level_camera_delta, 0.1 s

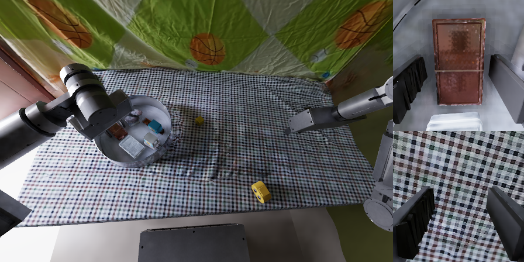R 394 482 269, -4 98 21, 99 0 16, 44. L -267 551 285, -13 99 11, 66 1 75, 54. Camera 580, 7 88 47, 100 -7 0

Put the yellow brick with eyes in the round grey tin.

R500500500500500500499 L500486501500500500499
